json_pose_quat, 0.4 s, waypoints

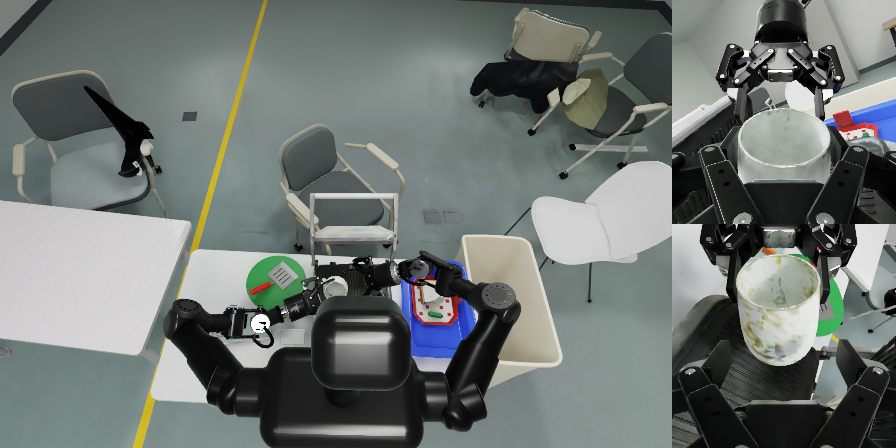R 367 -13 312, 0 79 -62, 77 40 50, 86. L 339 26 314, 46 -89 0, -77 -40 -50, 74. Camera -135 25 1423, 55 2 -84, 7 -100 2
{"right": {"position": [0.367, -0.013, 0.312], "rotation": [0.186, -0.379, -0.816, -0.396], "gripper": 0.086}, "left": {"position": [0.339, 0.026, 0.314], "rotation": [0.198, 0.490, -0.509, 0.679], "gripper": 0.074}}

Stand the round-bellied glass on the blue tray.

{"right": {"position": [0.361, 0.014, 0.286], "rotation": [0.191, -0.379, -0.816, -0.393], "gripper": 0.087}, "left": {"rotation": [0.198, 0.491, -0.509, 0.679], "gripper": 0.033}}
